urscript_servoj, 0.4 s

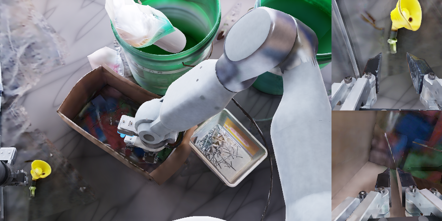R joints 18 80 -113 86 110 -31 11, 323 -41 79, -9 6 -99, 86 -49 -11, 10. L joints -27 -41 125 -93 -123 20 -16, 337 350 103, 0 0 -100, -21 -98 0, 33. Camera 103 -26 1188, 31 -7 -95, -24 -97 0
servoj([0.3175, 1.4021, -1.9762, 1.4956, 1.9157, -0.5345, 0.2005]) # right
rq_move(230) # right
servoj([-0.4783, -0.7232, 2.1740, -1.6153, -2.1509, 0.3415, -0.2787]) # left
rq_move(173) # left

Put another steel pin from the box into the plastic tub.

servoj([0.2879, 1.4185, -1.9804, 1.4556, 1.9070, -0.5304, 0.1912]) # right
rq_move(229) # right
rq_move(176) # left
